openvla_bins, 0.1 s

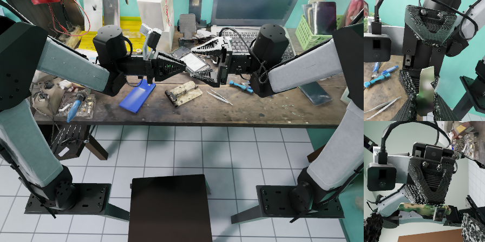R 35 -158 525, -100 -1 2, 1 67 74, 72. L -1 -150 532, 100 3 0, -2 62 -79, 17. Camera 567, 0 -51 -86

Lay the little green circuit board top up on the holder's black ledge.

128 128 128 128 128 128 194 128 128 128 128 128 128 0
